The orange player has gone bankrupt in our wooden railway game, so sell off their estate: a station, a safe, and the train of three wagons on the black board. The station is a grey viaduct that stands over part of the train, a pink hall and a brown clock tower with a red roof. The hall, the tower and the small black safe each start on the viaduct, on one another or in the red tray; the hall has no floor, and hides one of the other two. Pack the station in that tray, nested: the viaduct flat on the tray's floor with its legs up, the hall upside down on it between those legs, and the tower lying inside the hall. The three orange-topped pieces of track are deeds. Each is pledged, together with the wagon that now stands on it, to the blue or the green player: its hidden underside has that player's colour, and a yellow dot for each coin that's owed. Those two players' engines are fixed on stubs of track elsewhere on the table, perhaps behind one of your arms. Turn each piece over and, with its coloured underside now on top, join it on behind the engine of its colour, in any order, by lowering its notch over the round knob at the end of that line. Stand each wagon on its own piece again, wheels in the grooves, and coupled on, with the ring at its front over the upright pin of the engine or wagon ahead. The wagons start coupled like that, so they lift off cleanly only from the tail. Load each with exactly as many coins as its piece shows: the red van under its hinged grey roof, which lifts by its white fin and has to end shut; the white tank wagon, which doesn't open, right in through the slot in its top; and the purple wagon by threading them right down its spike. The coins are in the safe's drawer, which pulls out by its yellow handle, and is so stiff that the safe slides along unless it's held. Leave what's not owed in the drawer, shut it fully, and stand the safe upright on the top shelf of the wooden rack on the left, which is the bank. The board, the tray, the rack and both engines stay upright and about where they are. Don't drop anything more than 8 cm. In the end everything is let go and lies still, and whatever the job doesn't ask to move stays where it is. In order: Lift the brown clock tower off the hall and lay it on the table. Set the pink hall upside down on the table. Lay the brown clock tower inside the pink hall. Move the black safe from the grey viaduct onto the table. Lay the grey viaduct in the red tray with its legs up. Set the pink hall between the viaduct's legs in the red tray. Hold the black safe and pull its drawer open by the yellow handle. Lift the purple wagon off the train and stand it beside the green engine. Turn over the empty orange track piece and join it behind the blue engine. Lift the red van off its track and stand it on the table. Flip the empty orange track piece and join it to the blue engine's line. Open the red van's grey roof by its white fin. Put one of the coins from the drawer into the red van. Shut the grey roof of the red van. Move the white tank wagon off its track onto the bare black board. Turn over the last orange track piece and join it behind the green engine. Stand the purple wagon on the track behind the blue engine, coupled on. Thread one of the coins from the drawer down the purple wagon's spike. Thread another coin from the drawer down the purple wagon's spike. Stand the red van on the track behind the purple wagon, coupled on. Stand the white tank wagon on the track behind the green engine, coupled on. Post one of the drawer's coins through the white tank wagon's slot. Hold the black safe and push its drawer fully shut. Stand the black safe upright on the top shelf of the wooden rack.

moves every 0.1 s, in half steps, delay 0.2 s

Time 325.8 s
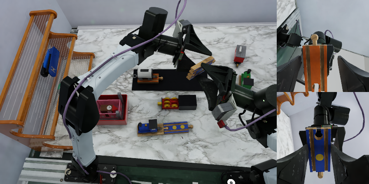C559 R527639346410477538529405512043 L534640357595525479527405512070

R493524514481502497490 L411500518521488511500
R486548529463502493490 L403514498540474522500
R478582545437506486490 L386520478559464534500
R470602554422508481490 L371528476571458542500
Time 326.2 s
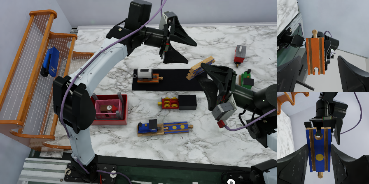C559 R526642347410480539528405516043 L521638364595528488529404506070

R472626546409512472490 L369550485570458548500
R477650533399514465490 L369576497562460556500
R488666505395516456490 L385594505546466555500
R496674480394514449490 L400596508534472553500
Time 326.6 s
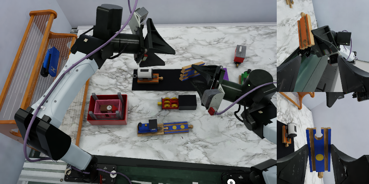C559 R521655354410505544519415550043 L502633356589540521544413477070

R513670448397512442490 L434582511519482539500
R525660423399510438490 L462566514506488528500
R543642396402508433490 L486552515499496515500
R557624379404506429490 L498544513496498509500
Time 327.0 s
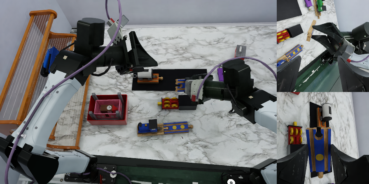C559 R520678352419546536506445584043 L490639355578549539561427469070

R567602372413502429490 L502542510492500507500
R573584369421500431490 L502540510493500505500
R562582399445498450490 L502540510493500505500
R546582431467498468490 L502540510493500505500
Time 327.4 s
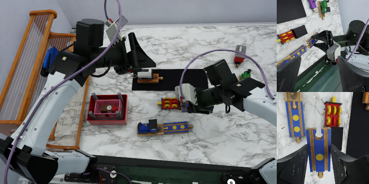C559 R526693338440579511497484599043 L490639356577550540563429468070

R529558461484498483490 L502538510493500505500
R519542471489498490490 L502538510493500505500
R505512489496498496490 L502538510491500504500
R496498498500498500490 L502538510491500504500
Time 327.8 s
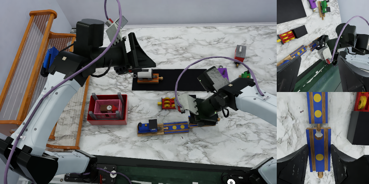C559 R532702331451587500496497600043 L490639356577550540563429468070

R497498496 L502538510491500504500
R497498496 L502538510491500504500
R497500496 L502538510491500504500
R497500496 L503536508493500505500
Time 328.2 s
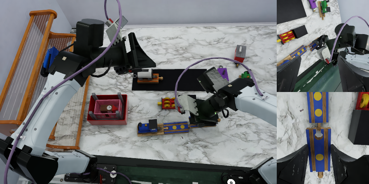C559 R532702331451587501497497600043 L490640356577550539563429468070

R497500496 L502528510494500504500
R497498496 L503516508
R497498496 L502504505
R497498496 L500504504
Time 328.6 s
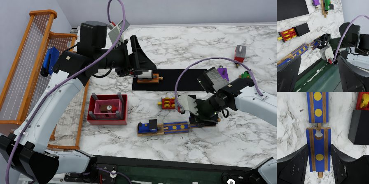C559 R532702331451587501497497600043 L490644356576553537564429471070

R497498496 L500504504
R497498496 L500504504
R497498496 L502504505
R497498496 L502504505
L503502504
L502502505
L502502505
L502502505
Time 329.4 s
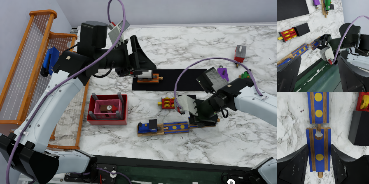C559 R531701331451587501496497600043 L490644356576553537564429471070

L503502504
L501502503
hold
hold
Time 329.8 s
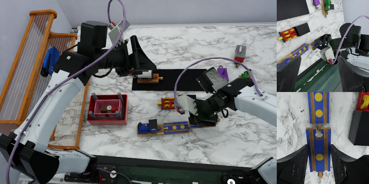C559 R531701331451587500496497600043 L490644357576553537564429471070

hold
R503514499
R505524498
R506532496502500501490
R507534495
R508536493
R505532498504502502490
R504532500
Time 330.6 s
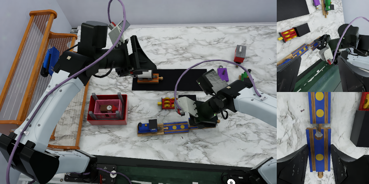C559 R531704330451587500495497600043 L490644357576553538564429471070

R505532498505502503490
R507526499
R506520501
R503510504
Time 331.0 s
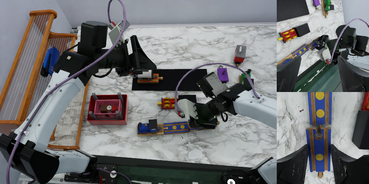C559 R532707330450587501496496600043 L490644357576553538564429471070

R500504504
R501504503
R502504501
R502504501
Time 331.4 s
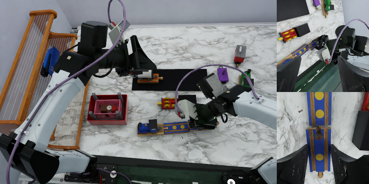C559 R531707330450587502496495600043 L490644357576553538564429471070

R501504503
R502506501
R502504501
R502504501
R501504503
R502504501
R501504503
R501504503
R502504501
R502506501
R503514504
R504522506500500500490
R504522504
R503526504
R503526504500502500490
R503524504
R505528503
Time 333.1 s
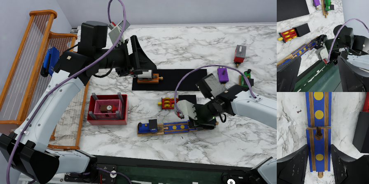C559 R531709331450587501495496600043 L490644357576553538564429471070

R507528499
R507532499
R508532497
R510532498
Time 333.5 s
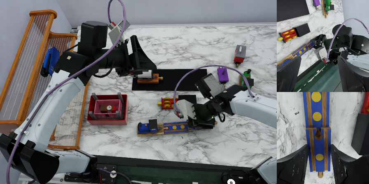C559 R530710332450586501495496600043 L490644357576553538564429471070

R509530496
R508528493497502496490
R510528494
R510528494
R510528494
R510528494
R510528494
R510528494
R510528494
R510528494
R510528494
R510528494
R510528494
R510528494
R510528494
R509516491496502496490
R511502488493502496490
R503476495498500499490
R496448503505498503490
R500432504505502503490
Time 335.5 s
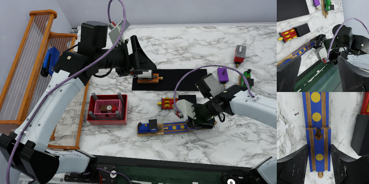C559 R530710331450587500495497600043 L490644357576553538564429471070

R506424501504504502490
R512444495
R514470489
R515498488495504497490
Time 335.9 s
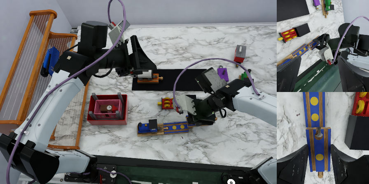C559 R529700333448586503495494600043 L490644357576553538564429471070

R513508488495504497490
R511512492
R511518492496502498490
R511518492
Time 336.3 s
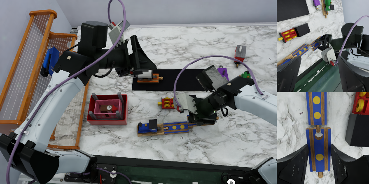C559 R530700332449586501495496600043 L490644357576553538564429471070

R511518492
R510518494
R511518492
R507514495
R506510496
R506510496
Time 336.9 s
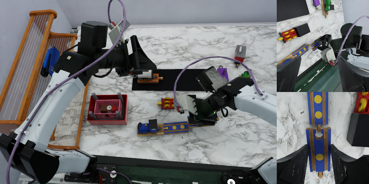C559 R530700331450587500495497600043 L490644357576553538564429471070

R505510498
R505510498
R506510496
R506510496
R506510496
R505510498
R506510496
R504508497
R503506499
R503506499
R503506499
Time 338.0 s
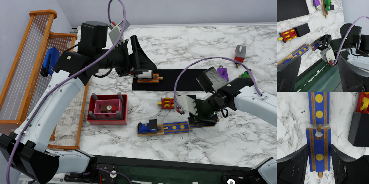C559 R531701331450587500495497600043 L490644357576553538564429471070

R503506499
R503506499
R503506499
R503504499
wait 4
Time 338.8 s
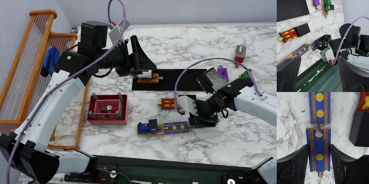C559 R531702331450587500495497600043 L490644357576553538564429471070

R500512500
R502520501
R502526501
R501522503
R497518505
R497518505
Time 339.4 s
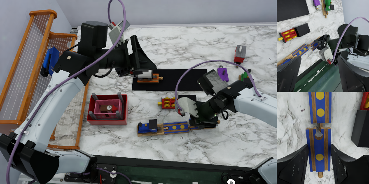C559 R532705330451587500496498600043 L490644357576553538564429471070

R496518503
R496518503
R496512503
R496506503
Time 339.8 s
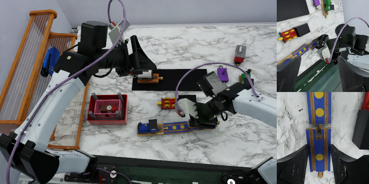C559 R532708330451587500496498600043 L490644357576553538564429471070

R497502501
R498498499
hold
hold
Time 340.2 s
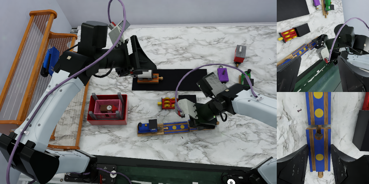C559 R532708331450587500496497600043 L490644357576553538564429471070

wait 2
R498508499
R498516499
R498516499
R497520501
R496520504
R495518506
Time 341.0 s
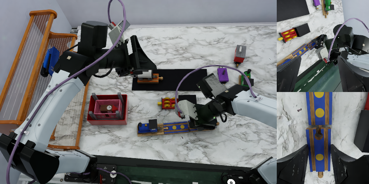C559 R532710330451587500495497600043 L490644357576553538564429471070

R496522503
R499522502
R498518504
R497514505
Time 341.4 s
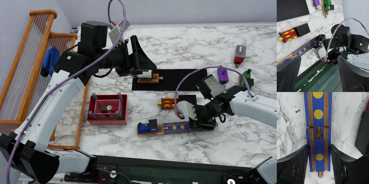C559 R531712331450587500495498600043 L490644357576553538564429471070

R498510504
R498504504
R498502504
R498502504
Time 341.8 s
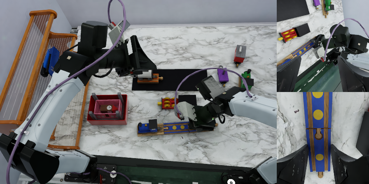C559 R531713331450587500495497600043 L490644357576553538564429471070

R499502502
R499502502
R499502502
R498502504
R499502502
R499502502
R497502501
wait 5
R502504501498502499520
R502504501498502499520
R502504501498500499519
